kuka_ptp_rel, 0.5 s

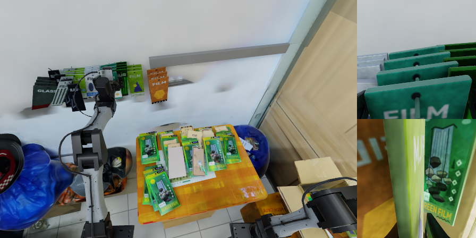R joints -83 100 32 24 2 -90, 43 -698 17, 6 -73 -68, 8 -68 73, 19. L joints 4 135 116 19 -8 4, 697 383 281, 98 21 -1, 21 -98 -7, 96. Camera -84 39 869, 63 -3 -77, -2 -100 2

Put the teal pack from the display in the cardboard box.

R: PTP_REL {A1 0.13, A2 0.11, A3 -0.03, A4 0.28, A5 0.29, A6 -0.07}
R: GRIP(33.6)
L: PTP_REL {A1 -0.06, A2 0.01, A3 -0.15, A4 0.31, A5 -0.38, A6 0.16}
L: GRIP(78.8)
